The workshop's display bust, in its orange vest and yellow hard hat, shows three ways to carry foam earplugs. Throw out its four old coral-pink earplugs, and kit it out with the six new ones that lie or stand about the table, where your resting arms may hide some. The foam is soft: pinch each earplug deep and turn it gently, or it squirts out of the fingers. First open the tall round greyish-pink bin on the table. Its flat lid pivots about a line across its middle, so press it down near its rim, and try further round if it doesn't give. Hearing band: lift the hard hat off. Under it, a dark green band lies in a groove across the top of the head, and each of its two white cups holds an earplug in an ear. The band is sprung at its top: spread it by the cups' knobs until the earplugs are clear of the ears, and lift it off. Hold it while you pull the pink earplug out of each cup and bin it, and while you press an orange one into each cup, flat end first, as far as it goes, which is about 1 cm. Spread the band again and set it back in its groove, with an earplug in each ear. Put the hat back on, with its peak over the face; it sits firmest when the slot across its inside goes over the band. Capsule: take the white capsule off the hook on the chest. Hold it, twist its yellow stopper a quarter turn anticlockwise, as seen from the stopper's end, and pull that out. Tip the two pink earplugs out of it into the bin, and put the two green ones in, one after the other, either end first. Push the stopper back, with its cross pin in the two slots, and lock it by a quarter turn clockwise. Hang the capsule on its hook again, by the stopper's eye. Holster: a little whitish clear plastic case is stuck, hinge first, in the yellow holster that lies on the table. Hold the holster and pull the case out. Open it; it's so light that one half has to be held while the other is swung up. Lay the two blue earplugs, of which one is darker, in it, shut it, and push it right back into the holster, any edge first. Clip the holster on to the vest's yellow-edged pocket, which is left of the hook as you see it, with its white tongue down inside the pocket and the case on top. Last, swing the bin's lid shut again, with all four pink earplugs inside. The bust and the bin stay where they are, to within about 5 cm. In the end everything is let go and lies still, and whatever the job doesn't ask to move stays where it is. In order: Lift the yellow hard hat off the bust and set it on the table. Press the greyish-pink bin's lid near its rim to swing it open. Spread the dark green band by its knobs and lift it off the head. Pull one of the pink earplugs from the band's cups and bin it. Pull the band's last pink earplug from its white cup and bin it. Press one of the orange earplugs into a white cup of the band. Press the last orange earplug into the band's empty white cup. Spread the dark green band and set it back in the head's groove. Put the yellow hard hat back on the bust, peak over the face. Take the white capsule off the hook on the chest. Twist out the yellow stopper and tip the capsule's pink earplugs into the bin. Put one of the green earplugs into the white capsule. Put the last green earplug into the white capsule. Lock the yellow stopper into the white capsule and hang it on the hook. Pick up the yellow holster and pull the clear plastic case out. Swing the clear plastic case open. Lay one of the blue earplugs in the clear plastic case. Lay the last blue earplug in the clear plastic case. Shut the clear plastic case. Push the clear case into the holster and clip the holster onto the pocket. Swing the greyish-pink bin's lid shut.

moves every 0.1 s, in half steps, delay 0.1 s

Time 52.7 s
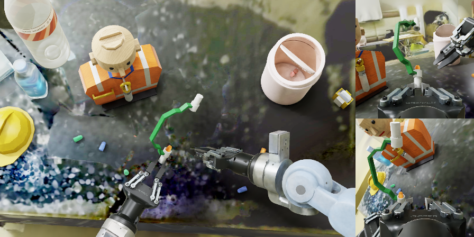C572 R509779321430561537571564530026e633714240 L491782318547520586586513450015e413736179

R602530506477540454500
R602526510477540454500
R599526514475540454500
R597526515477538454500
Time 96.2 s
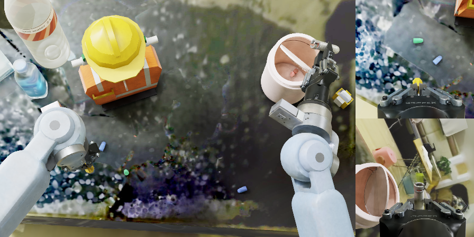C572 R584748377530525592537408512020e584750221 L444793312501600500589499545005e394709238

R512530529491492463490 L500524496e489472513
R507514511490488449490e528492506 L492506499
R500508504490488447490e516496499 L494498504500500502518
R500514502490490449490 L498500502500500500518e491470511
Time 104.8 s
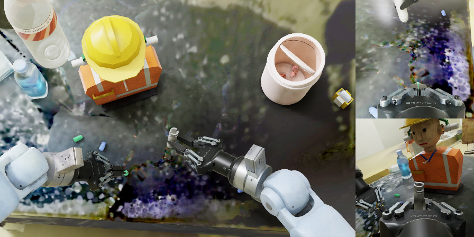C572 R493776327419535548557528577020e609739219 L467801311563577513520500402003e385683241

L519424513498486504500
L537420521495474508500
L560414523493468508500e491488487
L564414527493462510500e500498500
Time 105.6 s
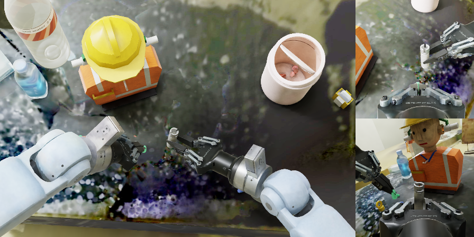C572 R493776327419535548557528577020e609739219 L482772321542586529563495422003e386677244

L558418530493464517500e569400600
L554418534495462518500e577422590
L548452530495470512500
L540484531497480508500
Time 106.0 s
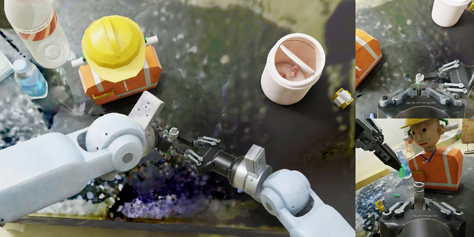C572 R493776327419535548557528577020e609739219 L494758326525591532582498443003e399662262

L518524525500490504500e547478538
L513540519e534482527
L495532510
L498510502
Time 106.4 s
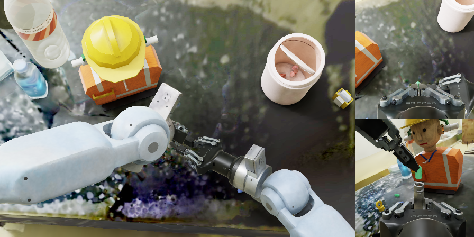C572 R493776327419535548557528577020e609739219 L498763330520592533586500449003e407658269

hold
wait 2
L498504498
L496510498502500498500
L496514496e506478500
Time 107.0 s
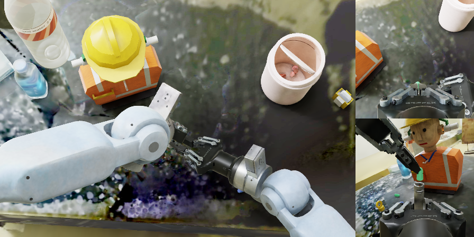C572 R493776327419535548557528577020e609739219 L498763331520591535586500449003e408657270

L497516490e514468505
L496508496
L496510496
L500512494
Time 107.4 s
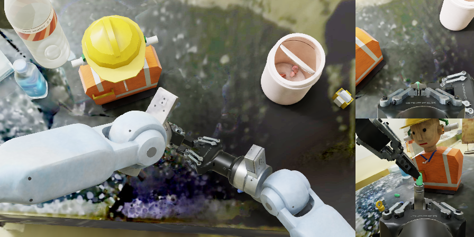C572 R493776327419535548557528577020e609739219 L497765330521591535586500449003e409655270

L500512494e515476507
L500508494e515474507
hold
L500498500500500500517
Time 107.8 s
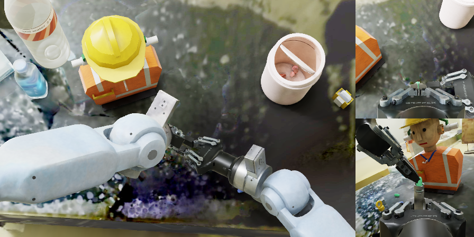C572 R493776327419535548557528577020e609739219 L497767330521592534586500449003e411652271

L500498498498500500517
L500500500500500500513
L498502502500500500505
hold
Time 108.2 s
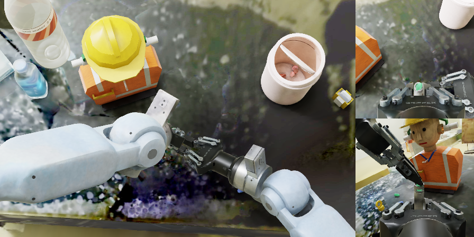C572 R493776327419535548557528577020e609739219 L497767330521592534586499449020e411652271

hold
hold
hold
hold
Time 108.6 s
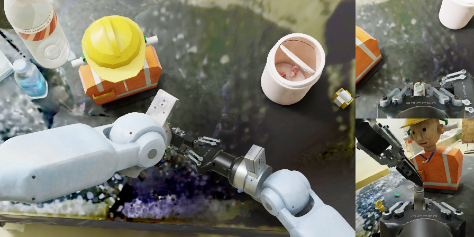C572 R493776327419535548557528577020e609739219 L497767330521592534586499449020e410651271

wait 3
L498484496
L497466492
L496454494
L500450498e501452488
L472476496504502496506e478466474
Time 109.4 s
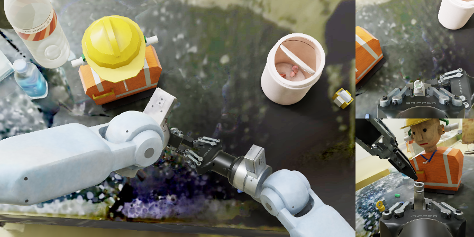C572 R493776327419535548557528577020e609739219 L496760328521592533586499449020e407649267

L444502494506504494506
L409528481505502490500
L400532476507506486500
L388540473503506488500
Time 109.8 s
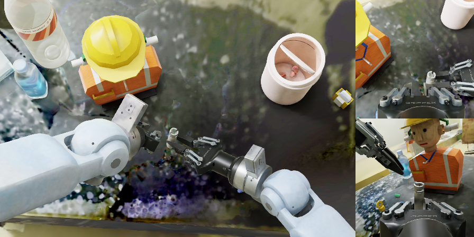C572 R493776327419535548557528577020e609739219 L480763326529588537583496445025e396648256

L391540478503508490500
L392544496500512496500
L389554504496516504500
L392560524493522514500
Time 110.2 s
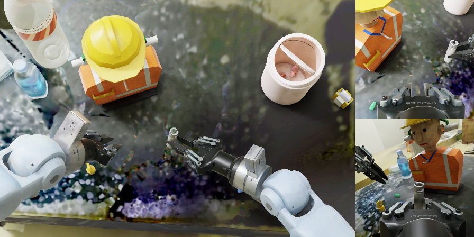C572 R493776327419535548557528577020e609739219 L461772323536587534577493437025e387651245

L395566534488528521500
L408566547486534529500
L414568556485534535500
L432556549488528529500
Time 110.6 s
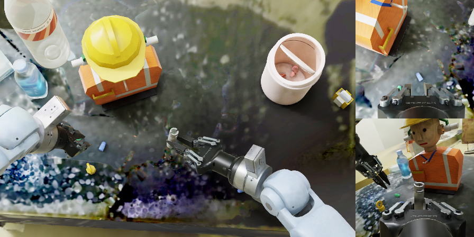C572 R493776327419535548557528577020e609739219 L440787329524596515558498419025e395652256

L445546540490522523500
L468524524495512512500
L493504514
L498498506
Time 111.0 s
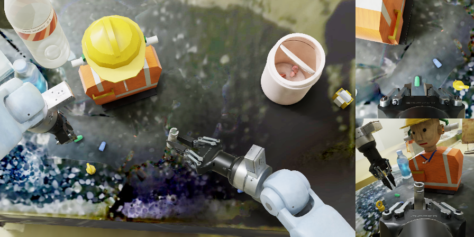C572 R493776327419535548557528577020e609739219 L433793334516598508551499414025e404654266

L502498502
L504498502
L504498502
L504498502
L504498502
L504498502
L504498502
hold
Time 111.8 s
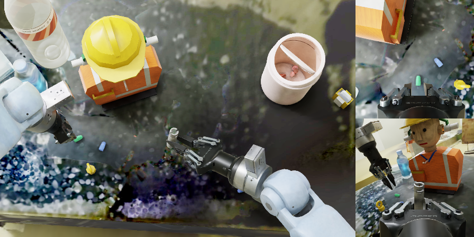C572 R493776327419535548557528577020e609739219 L433793334516598508550499414025e404655266

hold
L506516502
L508530503
L506528498
L504522500500498500496
L504520504
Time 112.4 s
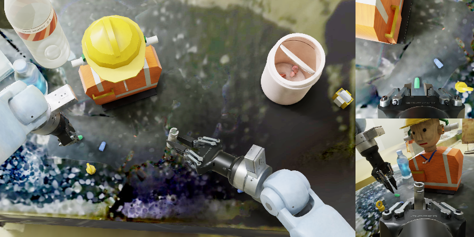C572 R493776327419535548557528577020e609739219 L434798334516598508550499414025e405658268

L504520502
L502514502
L502510504
L502512504
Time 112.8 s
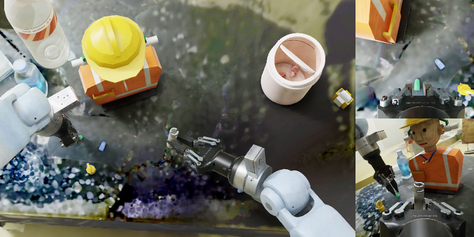C572 R493776327419535548557528577020e609739219 L434801334516598508550499414022e406660269

L500512504
L500512502
L500510502
L500506502502498500489
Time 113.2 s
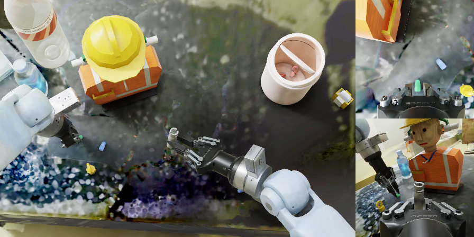C572 R493776327419535548557528577020e609739219 L434804334516598508550499414022e407662269

L500504502502498500489
L502502500500500500487
L500502500500500500492
hold
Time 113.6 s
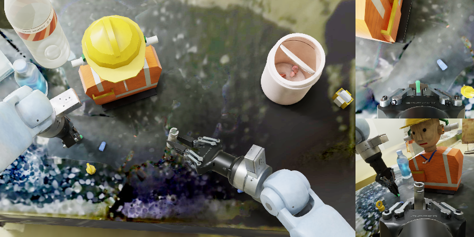C572 R493776327419535548557528577020e609739219 L434804334515598509551500414006e407662269

hold
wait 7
L502472500
L504442498502498498500
L530430498513494485500
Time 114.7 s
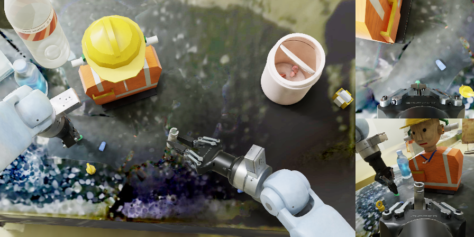C572 R493776327419535548557528577020e609739219 L435801334516598509551500414003e405660267

L557436492524490474500
L576446478529486468500
L586448476531486466500e424518414
L588450473529488466500e434534415
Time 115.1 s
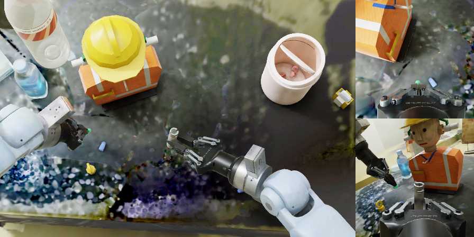C572 R493776327419535548557528577020e609739219 L445788334530590530559507420003e393656255

L588454473529488464500
L588454475531488464500
L584456472529486466500
L586456470529486466500
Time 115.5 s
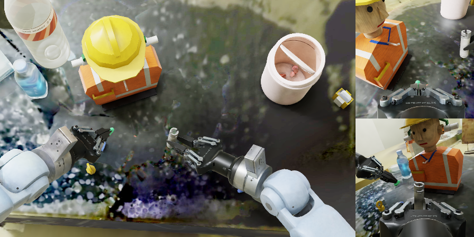C572 R493776327419535548557528577020e609739219 L461778332546570554569509428003e383664241

L586456472531488466500e486562467
L583460470529488466500e494570477
L580460474527486466500
L582460474529486466500
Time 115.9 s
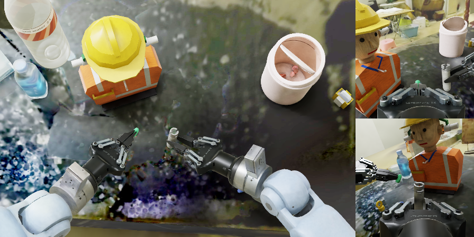C572 R493776327419535548557528577020e609739219 L479766329553538576580507440003e382677237

L586460474529488466500
L578476482522490472500
L569484495520492475500e536598505
L549504520511496487500e530582498
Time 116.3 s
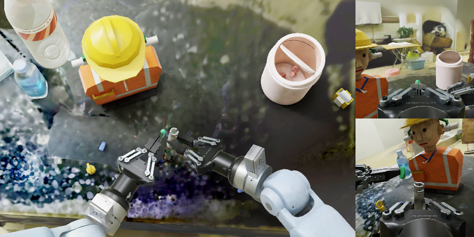C572 R493776327419535548557528577020e609739219 L493758327552513584585502447003e387690241

L529526536500496496500
L514512529
L506506506
L500504500
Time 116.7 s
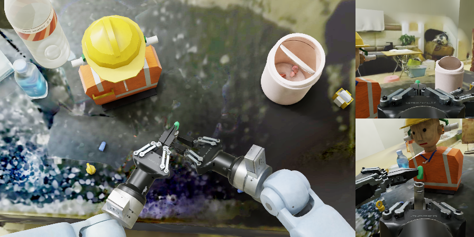C572 R493776327419535548557528577020e609739219 L499760331551509586586500449003e392700242

L500502498
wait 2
L498506498502500498500
L496510496504500498500
L496514496
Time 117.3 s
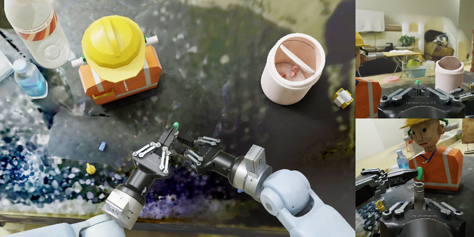C572 R493776327419535548557528577020e609739219 L499760331551507586586500449003e392701242

L500512496e498524476
L500512496e498528472
L494514496
L496510498
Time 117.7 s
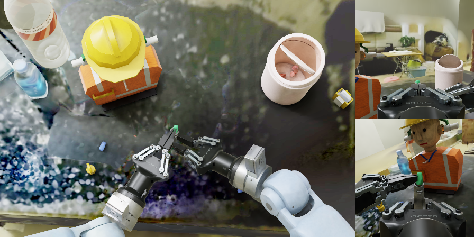C572 R493776327419535548557528577020e609739219 L498763330551507586586500449003e392704238

hold
Le499508490
L502500500502502500518e499508490
L500502500502500500518
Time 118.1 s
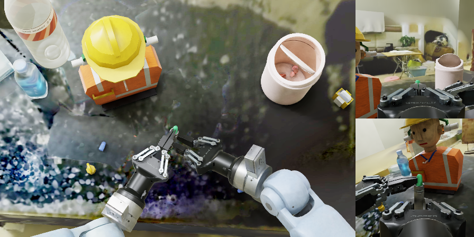C572 R493776327419535548557528577020e609739219 L498764330551507586586500449005e392706237

L498500500500500500513
hold
hold
hold
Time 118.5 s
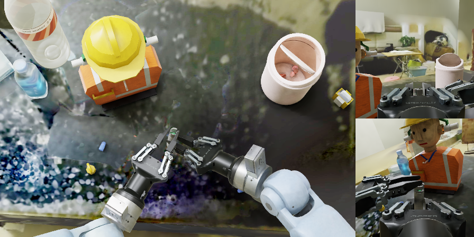C572 R493776327419535548557528577020e609739219 L498764330551506586586501449020e392706236

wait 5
L489488481
L479474464
R502498504513498491490 L468492469486492501500
R503494508526494480490 L465512483472486500500e475486460
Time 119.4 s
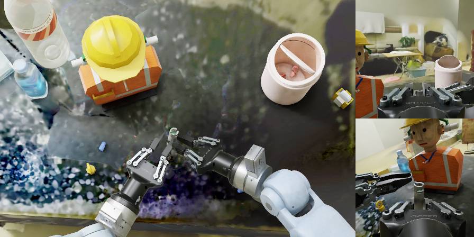C572 R493776327420535548558526577020e610739219 L494762326550509586586500450020e388703233

R499486510532492474490 L457518487458480499500e475482458
R499484512534492473490 L443524484448474500500
R497484508536490471490 L441518483448472500500
R499484508536490471490 L439516487448470500500
